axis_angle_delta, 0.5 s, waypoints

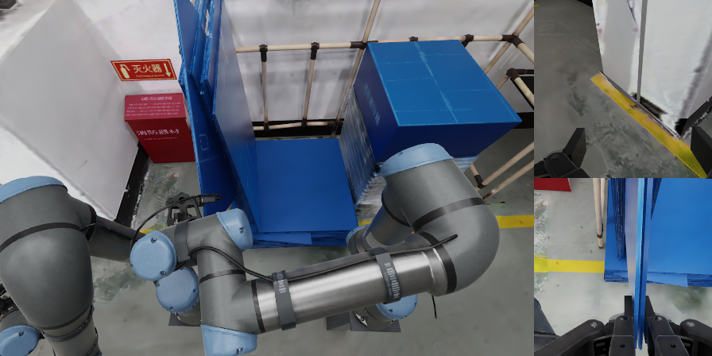R 148 218 978, 54 -5 -84, 7 -99 10, 9. L 16 843 780, 52 68 -52, 79 -61 -1, 88. Camera -136 37 1665, 54 3 -84, 3 -100 -2

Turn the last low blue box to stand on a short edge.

right position: 11.0 2.2 14.2; rotation: 0.09 -0.99 0.08 12.5; gripper: 0.0
left position: 0.0 0.0 0.0
